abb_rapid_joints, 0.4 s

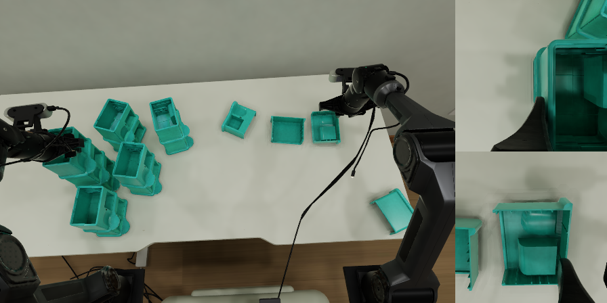R joints 2 126 -92 -5 51 5, 468 -314 112, 17 -8 -98, -3 -100 7, 29. L joints 28 85 -62 -10 50 25, 315 439 231, 33 3 -94, 12 -99 1, 69. Camera 25 8 852, 40 3 -91, -1 -100 -4
T_ROB_R: MoveAbsJ [1.6,125.9,-92.4,-5.4,50.6,5.5], vmax, fine, tool0;
T_ROB_R: g_MoveTo 28.9;
T_ROB_L: MoveAbsJ [28.5,85.2,-61.5,-10.1,50.1,24.9], vmax, fine, tool0;
T_ROB_L: g_MoveTo 68.6;

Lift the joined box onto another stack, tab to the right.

T_ROB_R: g_MoveTo 30.4;
T_ROB_L: MoveAbsJ [28.5,85.4,-60.4,-10.1,48.4,25.0], vmax, fine, tool0;
T_ROB_L: g_MoveTo 66.4;
